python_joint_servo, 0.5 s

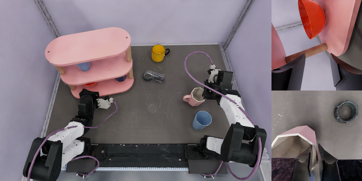R joints -11 70 42 -24 -9 -5, 293 -337 102, 62 5 -79, -1 -100 -6, 10. L joints -12 58 8 25 -16 84, 300 325 103, 91 8 -42, -42 -3 -91, 48. Camera -165 10 960, 49 4 -87, 1 -100 -4
right.servo_j([-0.188, 1.220, 0.733, -0.424, -0.164, -0.095])
right.gripper.move(0.010)
left.servo_j([-0.213, 1.010, 0.138, 0.430, -0.273, 1.461])
left.gripper.move(0.048)

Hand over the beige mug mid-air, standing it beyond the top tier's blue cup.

right.servo_j([-0.186, 1.220, 0.732, -0.435, -0.157, -0.095])
right.gripper.move(0.000)
left.servo_j([-0.214, 1.033, 0.156, 0.438, -0.250, 1.473])
